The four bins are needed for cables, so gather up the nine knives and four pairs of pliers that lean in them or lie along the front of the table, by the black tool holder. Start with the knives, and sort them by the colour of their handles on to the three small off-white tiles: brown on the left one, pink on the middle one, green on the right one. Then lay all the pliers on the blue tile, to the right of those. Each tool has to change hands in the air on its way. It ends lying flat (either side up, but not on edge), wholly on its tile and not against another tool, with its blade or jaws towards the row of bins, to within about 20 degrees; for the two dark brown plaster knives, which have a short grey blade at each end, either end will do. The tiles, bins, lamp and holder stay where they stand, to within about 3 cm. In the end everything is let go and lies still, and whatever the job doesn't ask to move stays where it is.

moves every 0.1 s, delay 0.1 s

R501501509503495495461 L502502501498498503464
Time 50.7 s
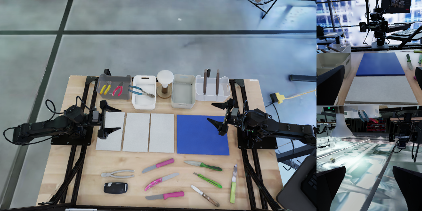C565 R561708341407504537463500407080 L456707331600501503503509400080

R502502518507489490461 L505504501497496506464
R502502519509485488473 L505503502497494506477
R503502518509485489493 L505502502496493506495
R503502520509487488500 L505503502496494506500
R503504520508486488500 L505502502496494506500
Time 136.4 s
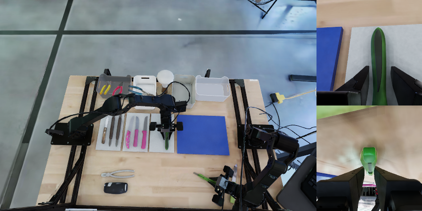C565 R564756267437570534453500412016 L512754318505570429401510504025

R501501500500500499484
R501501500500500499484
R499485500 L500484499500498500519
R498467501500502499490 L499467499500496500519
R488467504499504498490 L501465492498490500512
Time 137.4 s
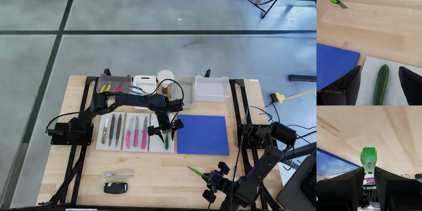C565 R552742271446575538443500418016 L513738311523567429403507475043

R471489511497507497490 L505484476496482501500
R471489511497507496490 L505485477496482501500
R473491510498506496490 L505488478495483501500
R478492508498505497490 L505491482496486501500
R482494506498504498490 L504492485497489501500
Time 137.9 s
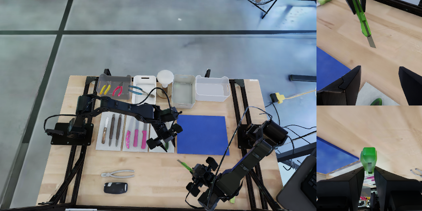C565 R538737277455580540433500425016 L516731299542564436415503447043

R490497504 L502496492499494501500
R492498503499501499490 L502498493499495501500
R492498503499502499490 L503498493499494500500
R491497503 L503498492498494500500
R493498502500501499490 L502499494498495500500
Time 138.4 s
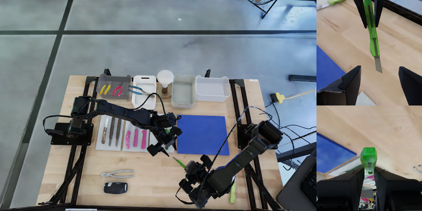C565 R533735279458582540430500428016 L517729295549563440422501437043

R494498502500501498490 L502500496499496500500
R495498501 L501500496499497501500
R495498501499501500490 L501499496499497500500
R495499502 L502499496
R495499502499501499490 L502499496500497500500
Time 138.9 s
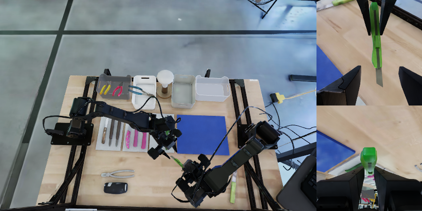C565 R530735280460582540429500430016 L518729293553562442426500432043

R496499501 L500500497
hold
hold
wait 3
L506506494499500500500
L511513489499499499500
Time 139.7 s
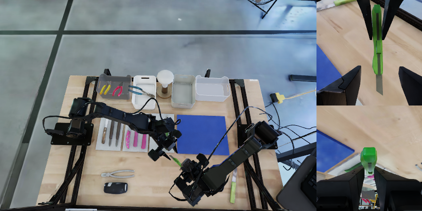C565 R529734280461583540428500430016 L519730292554563444428500431043

L512514487
L511512489499499499500
L508508493
L505506496
L503503498
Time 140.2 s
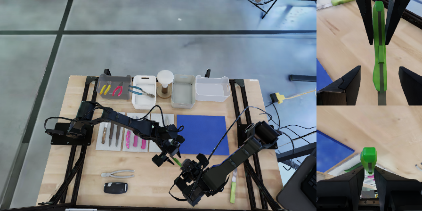C565 R529734280461583540428500430016 L523736287556561444429500430043

L502501499
L501500500500499500460
L501499500500499500460
L500500500500500500470
L500500501500500500486
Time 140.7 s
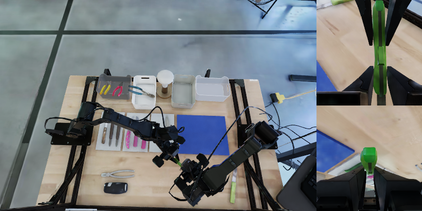C565 R529735280461583540429500430016 L524736286556561444429500430016

L500500500500500500486
L500500500500500500486
R500500499500500500525
R500499500500501501525
R500500500500500500521
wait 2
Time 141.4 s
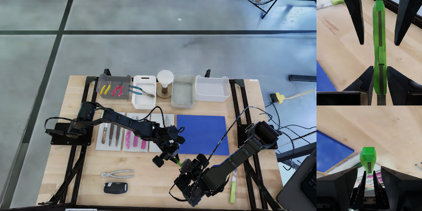C565 R529734280461583540428500430040 L524736286556561444429500430016

hold
hold
R506488495
R512476489
R515477486500496498500 L497501506501503500490
R515484488500492496500 L494501511502505500490
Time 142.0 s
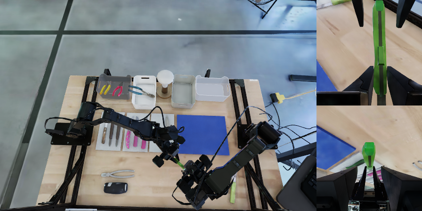C565 R532729277461583540429501429040 L524736287555561444429500430016

R514495489500487494500 L492502514502507500490
R515502489500484493500 L493501514502507500490
R516507490500482492500 L493502514503507500490
R516507490500482491500 L494502515503507500490
R515507490500482492500 L494501515502507500490
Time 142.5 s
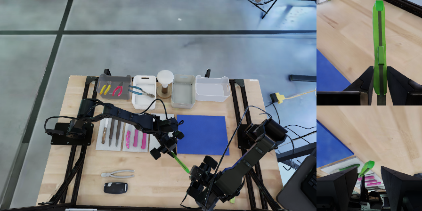C565 R539728272462588530449508414040 L520737294549564440421502438016

R516508490501482492500 L494501514502507500490
R516508491501482492500 L494503514502506500490
R516508491500482491500 L494503514502507500490
R516508491500482491500 L494502515502507500490
R515508491500482492500 L494501515503507499490
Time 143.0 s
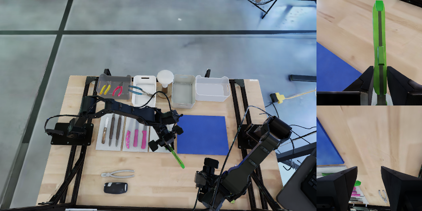C565 R547732267468593519479513403040 L517738301541565436414504448016

R516508491500482492500 L494502515503507499490
R516508491500483492500 L494503515502507500490
R517509492501482491500 L494503514502507500490
R516508492501482492500 L494502514502507500490
R516508492500482492500 L494503514503507500490
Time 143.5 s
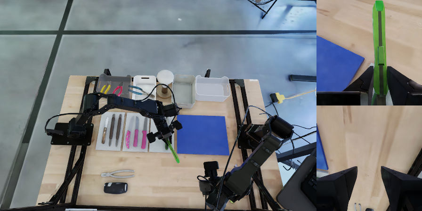C565 R555736263478597511512514402040 L514738308534567434409506459016

R516508491500482492500 L495502514503507500490
R517508491500482491500 L494502515502506500490
R516508492500482492500 L494503515502506500490
R517509493501482491500 L494503515502507500490
R517509493501482492500 L494502514502507500490
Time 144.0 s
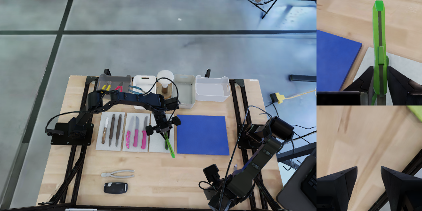C565 R563739258490599505543509410040 L511739316527570433405508470016

R517508492500482492500 L494503515502507500490
R517508492500482491500 L495503515503507500490
R517507492500482491500 L494503515503507500490
R517508493500482492500 L495503515502507500490
R517507493500482492500 L494503515502506500490
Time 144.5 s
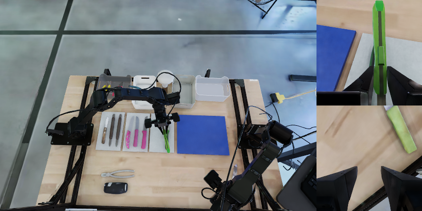C565 R572743255503600504569501428040 L509741323518572433402509483016

R517508494500482492500 L494503515502506500490
R517507494500482492500 L494504514503507500490
R518507494500482491500 L494504514502507500490
R511504496500489495500 L496502508501504500490
R509503497500491496500 L497503507501503501490
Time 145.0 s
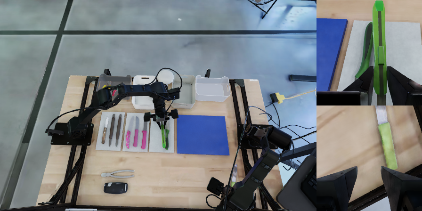C565 R580747252516599506587489452040 L506742330511574433401510494016

R510504498501490495500 L497504508502504501490
R511504498501489495500 L497504509502504500490
R507502499500494497500 L498502506
R505501499500495498500 L499502503500502500490
R506502499500494497500 L498503502500503500490
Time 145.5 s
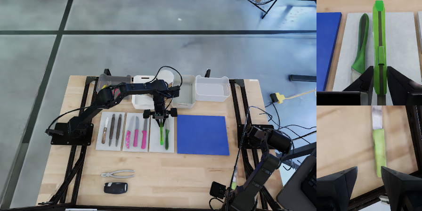C565 R584748251521597509592483464040 L505743334508575434400510499016

R506501499500494497500 L498503503
R505501499500495497500 L499503504501502500490
R504501499500496498500 L500502504
R505502499500496498500 L499503503501502501490
R505501499500495498500 L499503502
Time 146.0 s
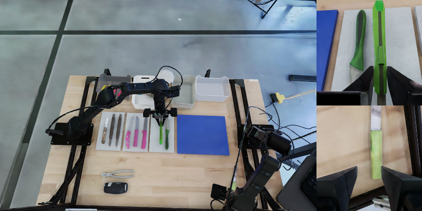C565 R587749250524596511594479472040 L504745335506575435401510503016

R503501500500497499500 L500502501
hold
hold
hold
hold
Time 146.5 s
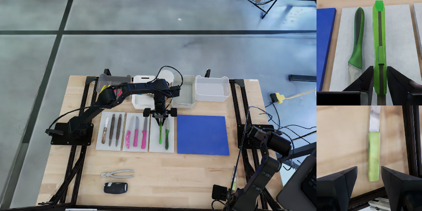C565 R588749250526596512594478476040 L504745336505576435401510504015

R505507500 L500508500
R509514500 L500516501
R510515499 L500518501
R508513499 L500517500
R506509499 L500511500
R504507499 L500508499
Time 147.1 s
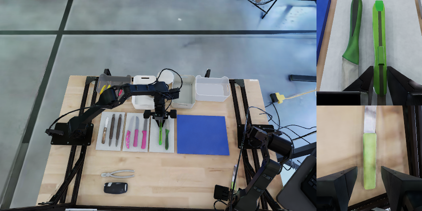C565 R591755250525596512594478476040 L504752336505576435401510504015

R502504500 L500504499
R502503501 L500503500
R502503501501500499460 L499501500500501500514
R502503501501500499460 L500500500500501500509
R500499500500500499473 L500500500500500500507
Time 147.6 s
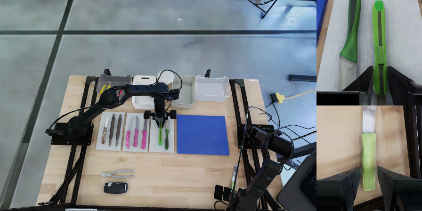C565 R592756250525596512594479475024 L504754336504576435401510504020

R499495500499500500480
R499497501500500500480
R499498500500500500480
R492488500 L500491500
R485476500 L499483500
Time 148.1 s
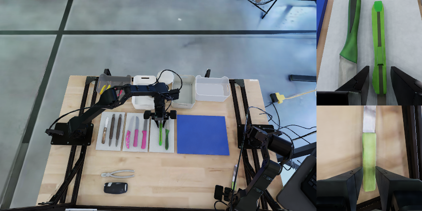C565 R592755250526596512594478475021 L504753336504576435401510505024

R481474505500497501490 L500479500500499499526
R480478511501494501490 L500480499500498500526
R477485517501491500490 L502483497500495501516
R474489519501490500490 L504484495500493501500
R474493521502490501490 L505487493500492501500
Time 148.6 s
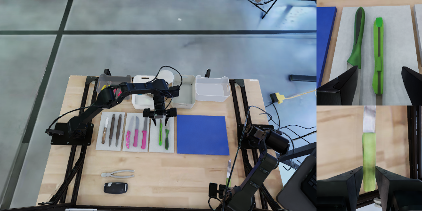C565 R582745255525596515596478483021 L504745335506576435400508500049

R473494521502490501490 L506488491500493501500
R473495522502490501490 L506488491500492501500
R472495521502489501490 L507488490500492501500
R473496521502489501490 L507489490500492501500
R473496521502490501490 L507490490500492501500
